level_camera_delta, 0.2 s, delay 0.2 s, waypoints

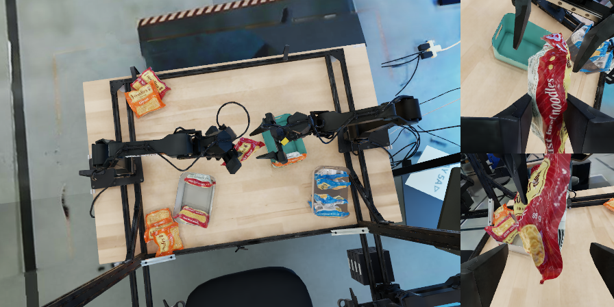R 91 1198 206, -88 37 -29, -24 18 96, 79. L 25 1170 184, 67 74 6, 49 -37 -79, 25. Camera 1448, 0 99 15, 100 0 0

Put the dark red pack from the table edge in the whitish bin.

R506499500501499500501 L495491499499501500475
